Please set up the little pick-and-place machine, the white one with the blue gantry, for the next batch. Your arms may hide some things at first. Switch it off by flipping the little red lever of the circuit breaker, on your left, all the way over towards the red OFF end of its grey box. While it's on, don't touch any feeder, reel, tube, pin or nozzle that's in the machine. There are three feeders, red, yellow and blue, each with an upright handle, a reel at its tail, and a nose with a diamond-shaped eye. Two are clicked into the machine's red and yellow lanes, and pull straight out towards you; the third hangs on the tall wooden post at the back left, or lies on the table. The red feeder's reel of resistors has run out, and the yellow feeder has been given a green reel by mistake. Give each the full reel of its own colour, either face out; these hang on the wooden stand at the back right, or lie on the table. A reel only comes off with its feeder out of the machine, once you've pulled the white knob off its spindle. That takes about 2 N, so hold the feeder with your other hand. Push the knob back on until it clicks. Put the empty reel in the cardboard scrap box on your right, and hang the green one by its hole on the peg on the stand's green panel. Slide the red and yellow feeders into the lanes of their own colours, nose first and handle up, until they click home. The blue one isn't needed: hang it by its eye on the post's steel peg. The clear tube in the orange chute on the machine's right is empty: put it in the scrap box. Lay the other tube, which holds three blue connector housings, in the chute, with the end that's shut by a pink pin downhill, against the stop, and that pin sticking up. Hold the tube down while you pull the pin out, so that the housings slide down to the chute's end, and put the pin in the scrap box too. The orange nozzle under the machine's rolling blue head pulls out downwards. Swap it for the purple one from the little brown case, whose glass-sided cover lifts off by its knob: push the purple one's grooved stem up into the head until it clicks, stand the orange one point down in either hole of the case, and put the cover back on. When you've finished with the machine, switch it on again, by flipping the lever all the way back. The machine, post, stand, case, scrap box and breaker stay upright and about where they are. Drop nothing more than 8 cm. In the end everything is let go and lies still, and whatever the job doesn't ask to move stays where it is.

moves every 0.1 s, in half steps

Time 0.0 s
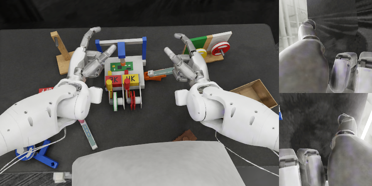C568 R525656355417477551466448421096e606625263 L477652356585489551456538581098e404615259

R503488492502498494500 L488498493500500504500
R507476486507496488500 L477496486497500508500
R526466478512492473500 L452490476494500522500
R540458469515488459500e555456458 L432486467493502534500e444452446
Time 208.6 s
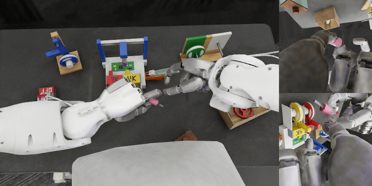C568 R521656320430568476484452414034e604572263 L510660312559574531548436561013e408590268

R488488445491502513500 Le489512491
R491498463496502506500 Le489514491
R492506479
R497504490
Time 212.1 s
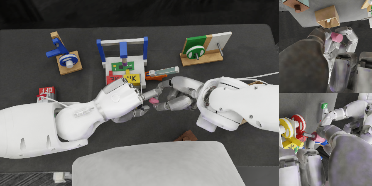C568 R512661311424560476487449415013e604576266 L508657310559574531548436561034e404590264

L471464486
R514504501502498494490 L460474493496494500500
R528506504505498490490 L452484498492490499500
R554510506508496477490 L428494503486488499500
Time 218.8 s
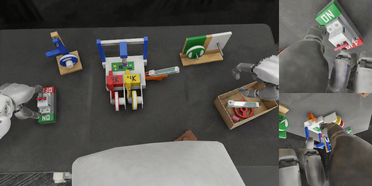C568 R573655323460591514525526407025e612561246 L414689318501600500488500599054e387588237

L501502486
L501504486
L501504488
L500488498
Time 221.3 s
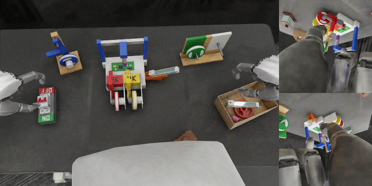C568 R573655323460591514525526407025e612561246 L428655315538591519515474595054e383593213

hold
hold
hold
hold
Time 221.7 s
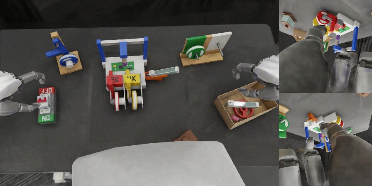C568 R573655323460591514525526407025e612561246 L428655315538591519515474595054e383593213

hold
hold
hold
hold
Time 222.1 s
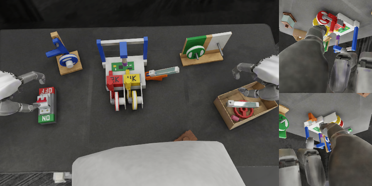C568 R573655323460591514525526407025e612561246 L428655315538591519515474595054e383593213

hold
hold
hold
hold
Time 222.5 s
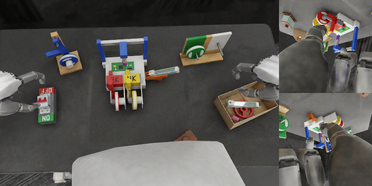C568 R573655323460591514525526407025e612561246 L428655315538591519515474595054e383593213

done
